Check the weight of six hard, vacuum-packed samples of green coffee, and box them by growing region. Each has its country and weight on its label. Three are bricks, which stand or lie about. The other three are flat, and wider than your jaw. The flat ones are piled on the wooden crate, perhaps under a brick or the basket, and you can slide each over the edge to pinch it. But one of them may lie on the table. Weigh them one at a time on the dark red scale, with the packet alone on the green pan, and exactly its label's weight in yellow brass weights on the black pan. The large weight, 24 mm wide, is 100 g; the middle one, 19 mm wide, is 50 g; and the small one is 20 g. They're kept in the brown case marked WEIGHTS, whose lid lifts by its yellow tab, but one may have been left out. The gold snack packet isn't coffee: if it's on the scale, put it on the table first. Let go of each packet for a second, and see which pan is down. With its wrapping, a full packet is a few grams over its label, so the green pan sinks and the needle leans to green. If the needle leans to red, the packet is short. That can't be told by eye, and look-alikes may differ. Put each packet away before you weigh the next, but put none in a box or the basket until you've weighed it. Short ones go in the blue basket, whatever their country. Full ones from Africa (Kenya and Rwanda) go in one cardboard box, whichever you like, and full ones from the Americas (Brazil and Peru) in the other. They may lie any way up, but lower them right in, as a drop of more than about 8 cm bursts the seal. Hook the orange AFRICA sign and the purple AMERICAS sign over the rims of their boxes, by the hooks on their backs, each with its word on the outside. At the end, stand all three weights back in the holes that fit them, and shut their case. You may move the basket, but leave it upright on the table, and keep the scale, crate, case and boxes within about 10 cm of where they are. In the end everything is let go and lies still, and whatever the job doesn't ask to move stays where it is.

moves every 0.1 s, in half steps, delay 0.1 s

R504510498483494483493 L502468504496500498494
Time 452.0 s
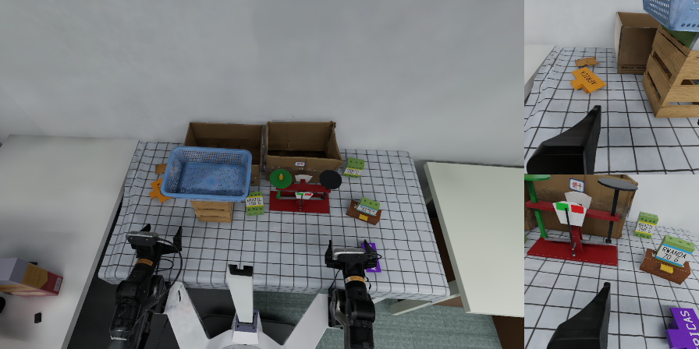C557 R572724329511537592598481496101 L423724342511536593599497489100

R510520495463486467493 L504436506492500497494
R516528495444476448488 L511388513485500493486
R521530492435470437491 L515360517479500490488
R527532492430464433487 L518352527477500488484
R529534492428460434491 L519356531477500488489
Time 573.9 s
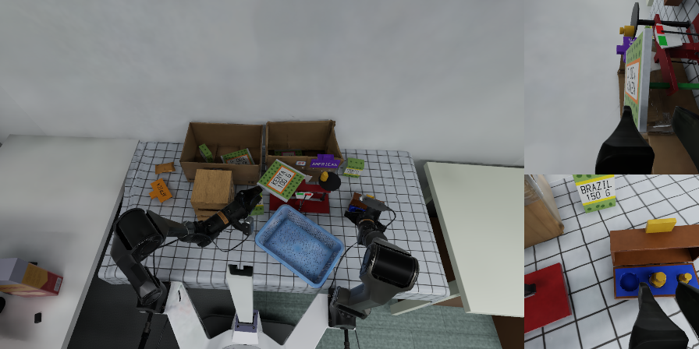C557 R599747365526572565592502461030 L503710366576502565498600499043

R527534534 L501494492
R518516527 L501494492
R513502517 L501494492
R511494509 L502494494
R509492507 L500496496
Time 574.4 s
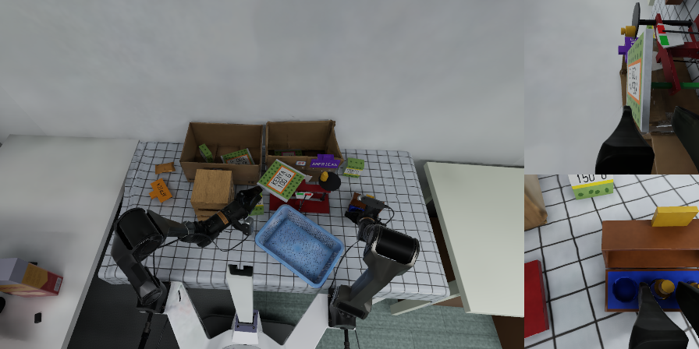C557 R601752368526572564593500462030 L503709366576501565498600500043

R509492507 L500498496
R506494505
R504496504
hold
hold
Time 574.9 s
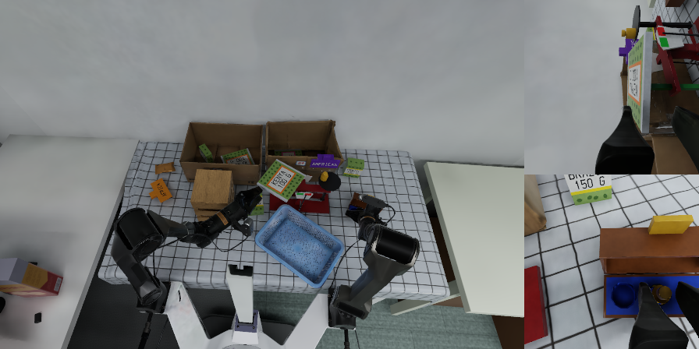C557 R602751369527571565592499462030 L503709365577501564498600501043

hold
hold
R500500498498500500478 L523500516
R500500498498500500478 L549502532500502498500
R500500498498500502490 L560502541
L557506539
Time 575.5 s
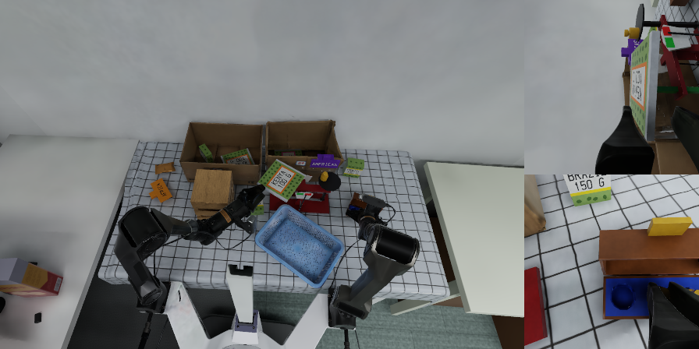C557 R602751369527571564592499462012 L507709369577499564500600501043

L538508523
L521508510
R500502498500500500504 L512508503498500504460
L510506501498500502460
L508506501498502502472
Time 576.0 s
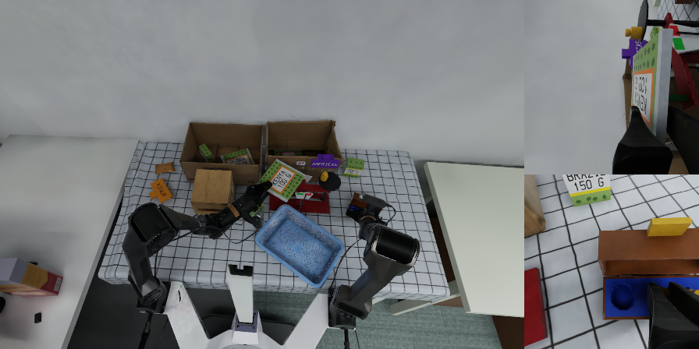C557 R602751369527572564592500461012 L511709372577500564500600501009

L508504501500502502492
L506498502500500500493
L504500502500500500493
R500480500
R500458502
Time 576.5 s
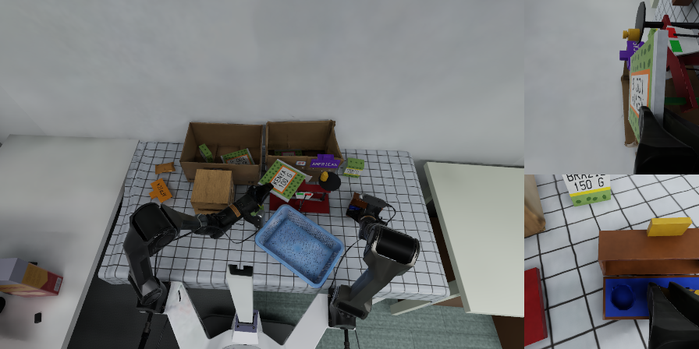C557 R602751369527572564592500461012 L512710372577500563499600500009

R486434501498496500500
R472418504498494500500
R455404512500486500500
R442396521502482500500
R431380542506476498500 L502476494
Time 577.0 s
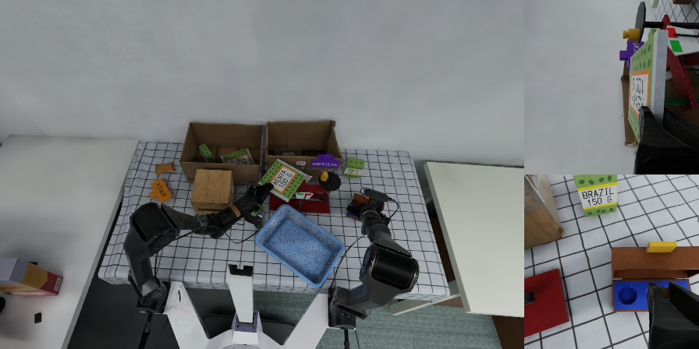C557 R597736369524573563594499465012 L512710372577500563499600500009

R425368558510472495500 L501450488498502500493
R419360561511466491500 L513434457488506501493
R416356555513464487500 L522422430480510500493
R419374545511466487500 L536432403474518500493
R425392540509470489500 L541448388470522500493
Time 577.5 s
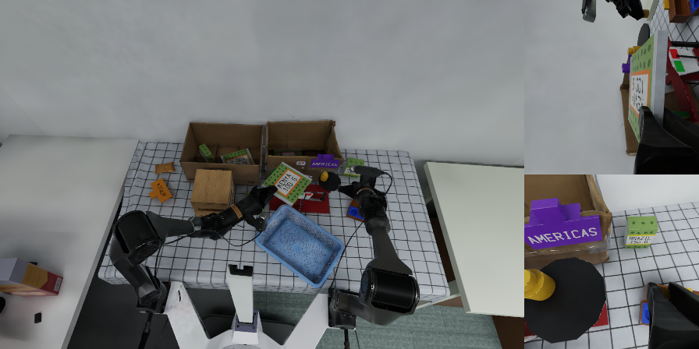C557 R583710380513568572599496485012 L517701361582509557495600491009

R422432530502476500500 L534480399472520506493
R418462525495478506500 L527502414479518510493
R429496518493484509500 L513546435471510516493
R445520515491488511500 L504578446464504523493
R465530511495494506500 L499608462450494528493
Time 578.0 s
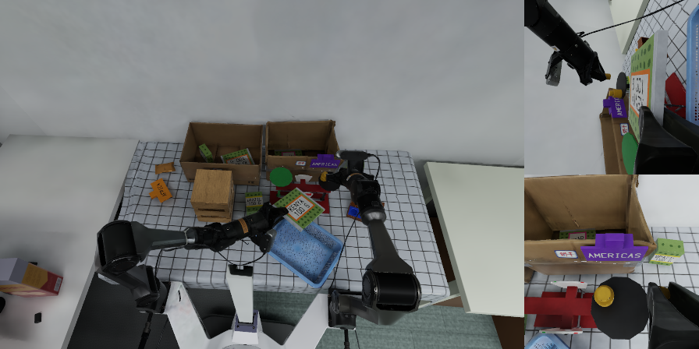C557 R570704384503570571600497498012 L523706343586528543482595474009

R477530508498496504500 L496634472443486535493
R487520507 L499638488451488540493
R489508509 L502626500465492541493
R491498509 L504594504482496530493
R491496509 L502568506492496519493
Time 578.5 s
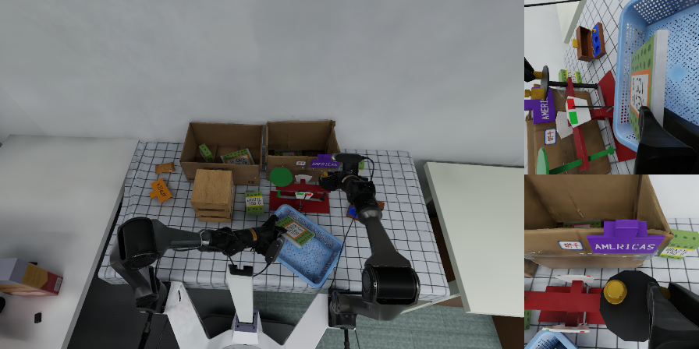C557 R568708384502572569600499499012 L523733339571562534460575448009

R491496509 L500534506497496508493
R491496509 L500510506
R491496507 L502496506
R494496504 L500494504
R496498502 L500496504
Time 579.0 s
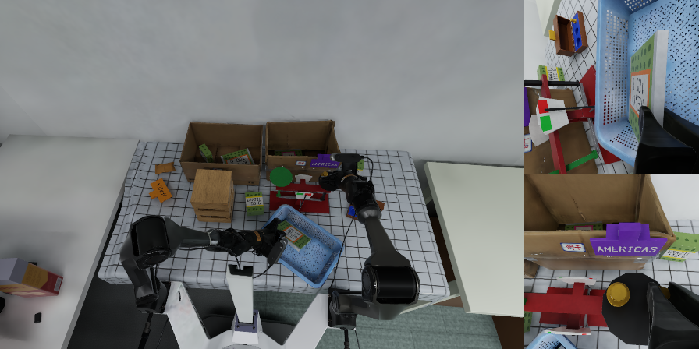C557 R567708385501571570600499500012 L523738339568565534457573446009

L500494504
L500496504
L500496504
L500496502
hold
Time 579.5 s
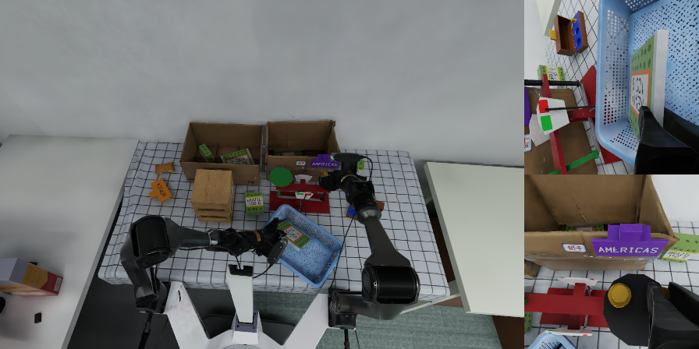C557 R567708385501571570600499500012 L523738340568565534458573446009

hold
R500498500500500500517 L500498502500500498540
R500498500500500500517 L500498502500500498540
R500498500500500500511 L500498502500500498531
L500498500502500500511
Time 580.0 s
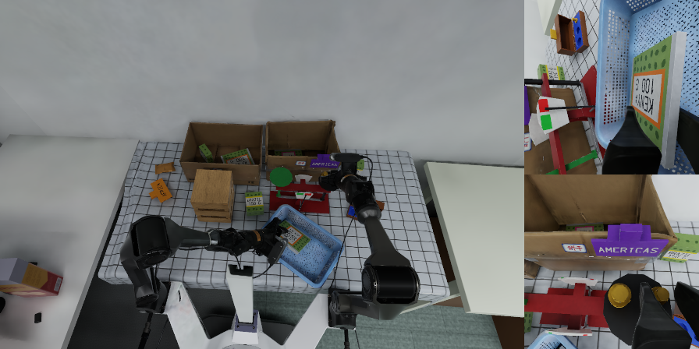C557 R567708385501571570600499500028 L523738340568565534458573445047

hold
hold
hold
hold
R504480498500502502500
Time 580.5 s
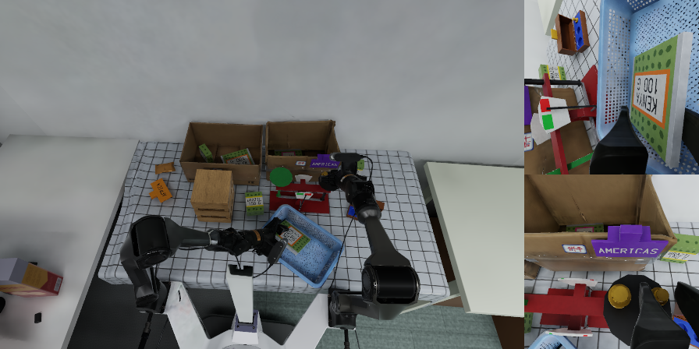C557 R567708385501571570600499500028 L523737340568564534458573446048

R510460497
R529454510500508506510 L485480491
R548454520501512508510 L473458486500500498500
R577474536501518512519 L477440490503498488500
R594498546497520514515 L488438495506498477500
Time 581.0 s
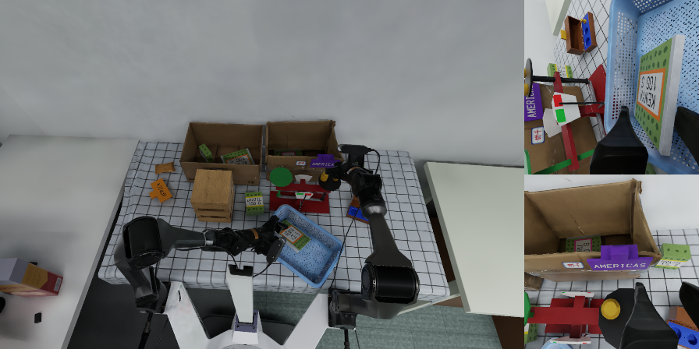C557 R573699389502569572600504494045 L521730340571561537463576446048

R613528555495518512525 L485446509496490474500
R623544558493516511518 L480450524486484473500
R617560559488504503525 L448460552464464477500
R605570556484494495517 L420470575448448480500
R574588550479480488523 L394480583436438481500
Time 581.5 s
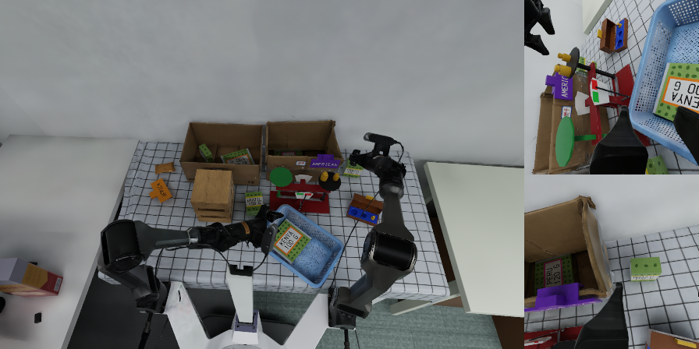C557 R597707402505573569598509484085 L515717348575550544489574434048

R552604548475472484516 L382486582430434482500
R520606547475470486508 L376484580430430480500
R496602545477472492500 L374480579432428475500
R485576535484478495500 L370474577437426471500
R478556528488484497500 L366472575441424471500
